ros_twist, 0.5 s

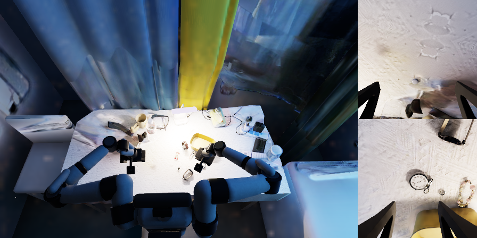R 324 -213 99, -3 -1 -100, 52 85 -2, 49. L 309 192 171, 0 2 -100, -4 100 2, 89. Camera -138 -41 1267, 55 -2 -83, -2 -100 1

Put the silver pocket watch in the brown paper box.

right_twist: {linear: {x: 0.005, y: -0.005, z: -0.041}, angular: {x: 0.01, y: -0.01, z: 0.71}}
right_gripper: {position: 0.050}
left_twist: {linear: {x: 0.000, y: 0.000, z: 0.000}, angular: {x: 0.00, y: 0.00, z: 0.00}}
left_gripper: {position: 0.089}
